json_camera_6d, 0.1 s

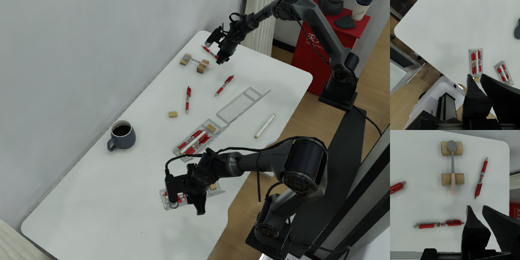R 121 -313 1638, -16 28 95, 53 -78 32, 29. L -16 196 1105, -23 48 85, -21 -88 44, 24. Camera 1232, 0 -58 -82
{"right": {"position": [0.121, -0.313, 1.638], "rotation": [-0.832, -0.554, 0.024, 0.532, -0.784, 0.321], "gripper": 0.029}, "left": {"position": [-0.016, 0.196, 1.105], "rotation": [-0.950, 0.078, -0.303, -0.211, -0.875, 0.435], "gripper": 0.024}}

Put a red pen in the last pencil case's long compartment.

{"right": {"position": [0.102, -0.344, 1.666], "rotation": [-0.734, -0.675, 0.078, 0.652, -0.667, 0.360], "gripper": 0.030}, "left": {"position": [-0.016, 0.196, 1.104], "rotation": [-0.950, 0.077, -0.302, -0.210, -0.875, 0.437], "gripper": 0.024}}
